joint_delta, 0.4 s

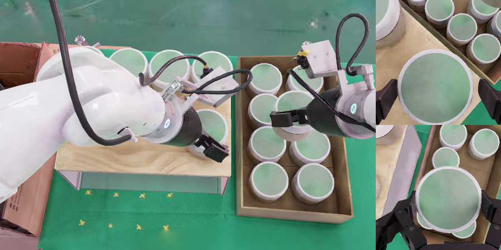R joints 116 -58 -82 79 -103 -78 120, 570 -167 258, 41 12 -90, 28 -96 0, 84. L joints -115 74 90 -70 93 65 -96, 534 0 229, 29 -32 -90, -74 -67 0, 96. Camera 235 28 969, 39 1 -92, 4 -100 0

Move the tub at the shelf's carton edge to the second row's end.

R500500500500500500500486 L502503500506501499504497
